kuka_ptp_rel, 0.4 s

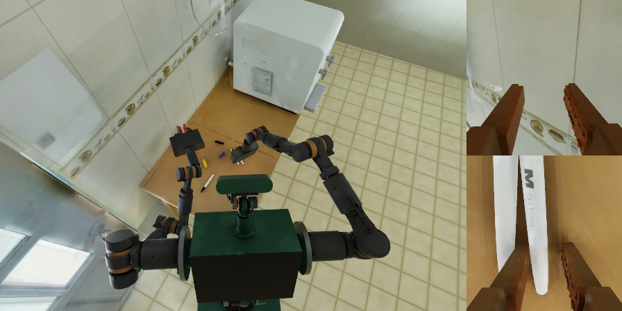R joints 35 111 101 45 -11 42 1, 529 -39 16, 15 9 -98, 46 -89 -1, 20. L joints 22 102 104 102 41 -68 -24, 592 260 248, 94 33 -11, -33 94 -1, 25. Camera -119 46 1204, 49 -3 -87, -5 -100 1

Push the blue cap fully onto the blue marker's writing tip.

R: PTP_REL {A1 0.05, A2 0.18, A3 -0.24, A4 0.21, A5 -0.03, A6 -0.50, A7 0.43}
R: GRIP(15.3)
L: GRIP(25.7)
